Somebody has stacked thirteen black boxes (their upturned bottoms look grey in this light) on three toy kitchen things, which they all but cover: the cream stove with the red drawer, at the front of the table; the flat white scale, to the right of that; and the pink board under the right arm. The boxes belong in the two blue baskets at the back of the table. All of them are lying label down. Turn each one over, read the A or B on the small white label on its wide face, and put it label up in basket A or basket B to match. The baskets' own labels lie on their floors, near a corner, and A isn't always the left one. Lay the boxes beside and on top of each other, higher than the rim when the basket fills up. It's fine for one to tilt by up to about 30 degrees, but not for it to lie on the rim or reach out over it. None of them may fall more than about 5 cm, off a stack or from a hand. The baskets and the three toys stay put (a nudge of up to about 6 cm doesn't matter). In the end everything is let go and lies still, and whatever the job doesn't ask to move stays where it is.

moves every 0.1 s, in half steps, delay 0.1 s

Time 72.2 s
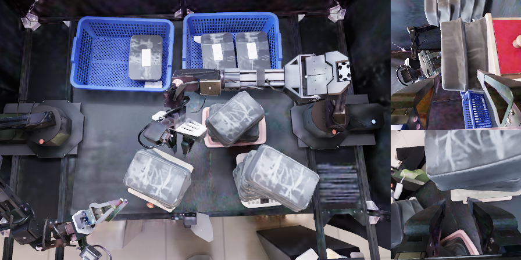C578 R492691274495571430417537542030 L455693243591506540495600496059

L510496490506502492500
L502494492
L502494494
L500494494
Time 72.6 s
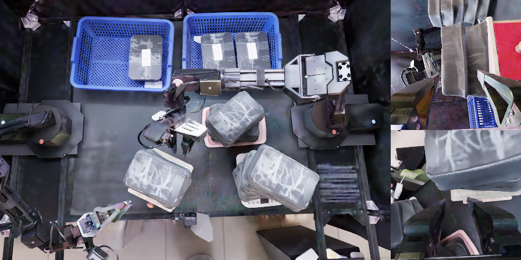C578 R492691274495571430417537542030 L457694242591501541498600501059

L500494496
L500494496
L500496496
L500498500
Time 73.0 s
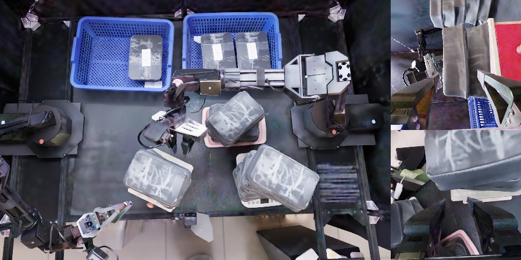C578 R492691274495571430417537542030 L457693242592500540499600501059

hold
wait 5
L510496504
L522492511
L535492520
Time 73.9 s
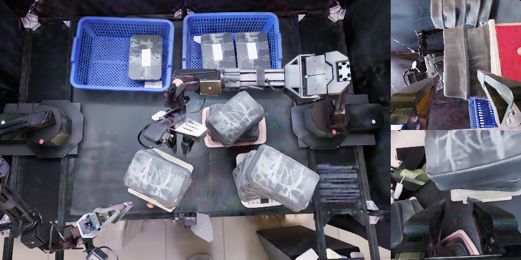C578 R492691274495571430417537542030 L458693241592500539500600501059

L545494528
L539498528
L531500523
R499502488 L517500513
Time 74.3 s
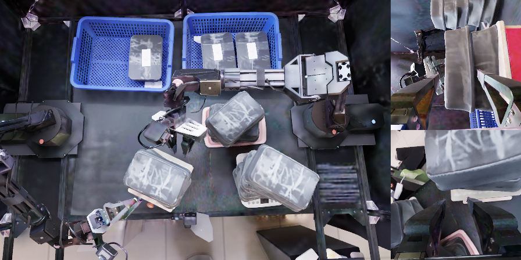C578 R492691274495571430417537542030 L464692245592500540500600500059

R495506478 L508500508
R494508464500502500500 L502500506
R492512454 L502500506
R496512452498510498500 L500500506
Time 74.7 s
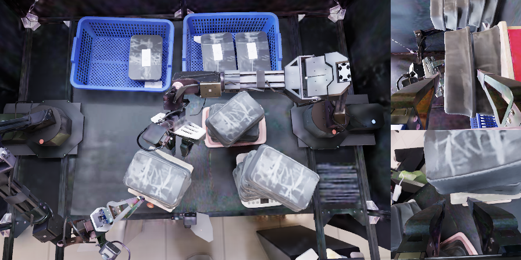C578 R491691271494571430417536544030 L466692245592500540500600500059

R498510454498518496500 L500502506
R500506458500526498500 L500500506
R500500460500526500500
R500498456500526500500
